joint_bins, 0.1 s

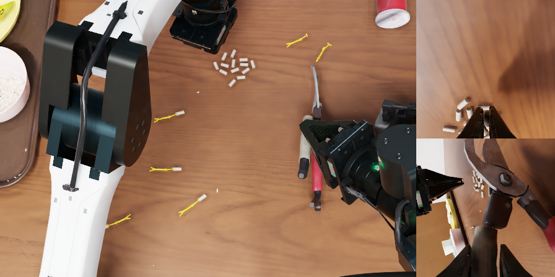R joints 28 101 18 58 -16 86, 310 -39 69, 65 64 -42, -33 -26 -91, 20. L joints -18 145 126 -70 2 -86, 469 101 35, 1 -3 -100, 93 -36 2, 4. Camera -8 -1 868, 36 11 -93, 6 -99 -10

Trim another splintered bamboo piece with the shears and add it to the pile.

128 129 128 130 129 131 0 128 128 128 128 128 127 0
